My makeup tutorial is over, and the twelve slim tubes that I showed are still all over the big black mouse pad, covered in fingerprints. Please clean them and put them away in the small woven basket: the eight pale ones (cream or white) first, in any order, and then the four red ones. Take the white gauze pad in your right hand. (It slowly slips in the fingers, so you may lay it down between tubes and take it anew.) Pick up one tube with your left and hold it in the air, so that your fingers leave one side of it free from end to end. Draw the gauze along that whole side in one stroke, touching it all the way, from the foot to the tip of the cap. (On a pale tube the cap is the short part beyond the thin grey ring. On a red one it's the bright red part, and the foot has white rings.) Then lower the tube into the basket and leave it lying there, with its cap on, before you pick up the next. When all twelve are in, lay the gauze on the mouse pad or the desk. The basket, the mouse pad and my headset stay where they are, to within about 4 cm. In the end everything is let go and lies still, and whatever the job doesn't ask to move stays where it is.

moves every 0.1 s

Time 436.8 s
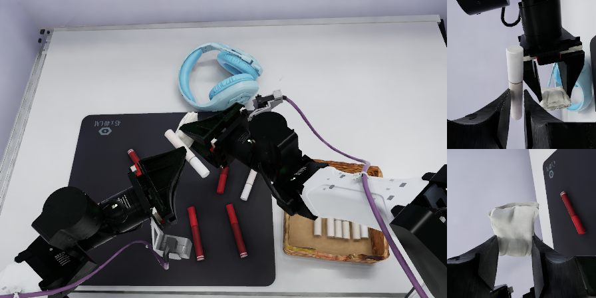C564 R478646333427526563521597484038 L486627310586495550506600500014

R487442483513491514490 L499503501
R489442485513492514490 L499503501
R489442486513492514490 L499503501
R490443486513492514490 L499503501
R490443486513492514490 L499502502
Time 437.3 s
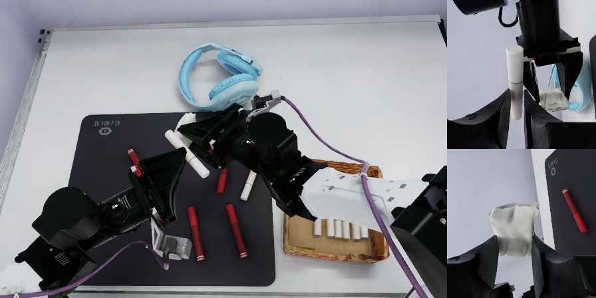C564 R477644332426524562519597486038 L486628310586495550506600500014

R490446487512493513490 L499502502
R492456491510495511490 L499502502
R495472496507497507490 L499502501
R496480499505498506490 L499504501
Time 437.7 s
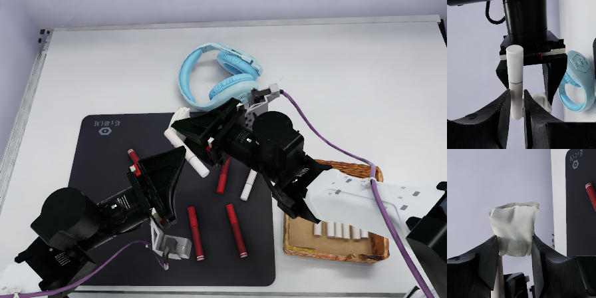C564 R476636330422516561514599492038 L486626309586493550506600502014

R496482499505498505490 L499506502497499501490
R496483499504498504490 L499507502497499501490
R497486499504498504490 L500508502496499501490
R497487499503499503490 L500509501496500502490
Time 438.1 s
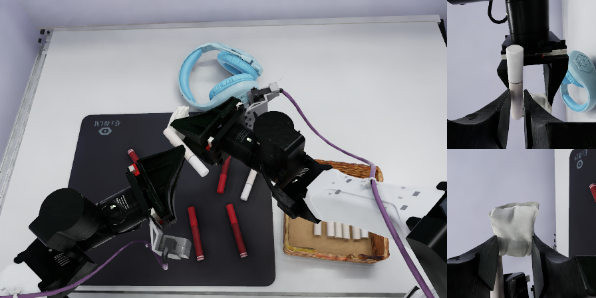C564 R476635330422514561512599493038 L485625309586492550507600503014

R497487500503499503490 L500509501496500502490
R497488499503499503490 L500510501496500502490
R497488499503499503490 L500510501496500502490
R497489499502499503490 L500510501495500502490
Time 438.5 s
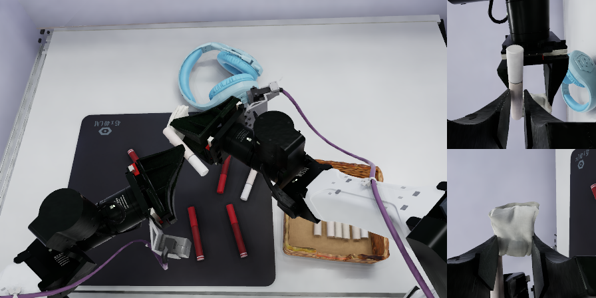C564 R475634330422513561512599494038 L485625309586492550507600504014

R497490499502499502490 L501510501495500502490
R498491499502499502490 L501511501495500502490
R498493499 L501511501495500502490
R499495499 L501512500495500502490
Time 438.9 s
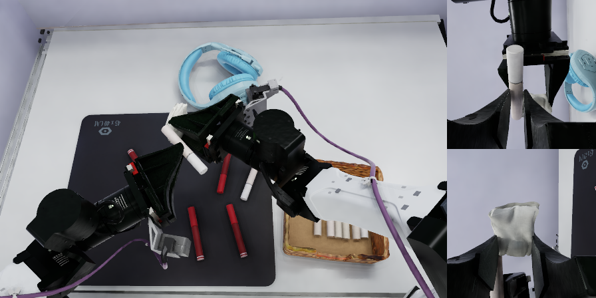C564 R475633330421512561511599495038 L485624309586490551508599506014

R499496499 L501512500495501502490
R499497499 L501513500494501502490
R500498499 L502513500494501502490
L501514500494500503490
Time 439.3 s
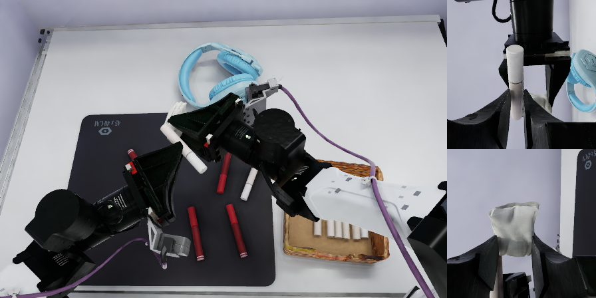C564 R475632330421511560510599496038 L485623309585489551509599507014

L501514500494500503490
L501515500494500503490
R504501504500501500490 L502516500493501503490
R508501509500503500490 L502516500493501503490
R511501513500504500490 L502515500493501503490
R515501516500505500490 L502515500493500503490
R514501516500505500490 L502515499493500503490
R513502515499505500490 L502516498493500503490
R512502514499505500490 L502516498493500503490
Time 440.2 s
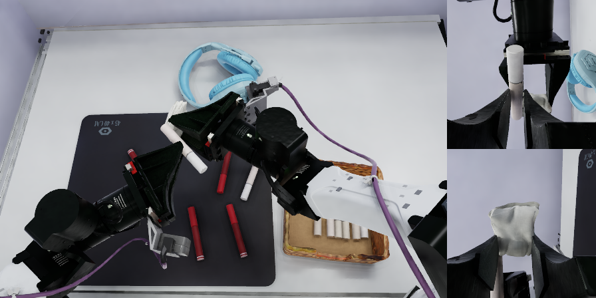C564 R475632330420510559510599496038 L485622309586489550509599507014

R511502514499506500490 L502517499493500503490
R511502514499506500490 L502518499493500503490
R511502514499506500490 L501518499493500503490
R507502510499505500490 L501517499493500503490
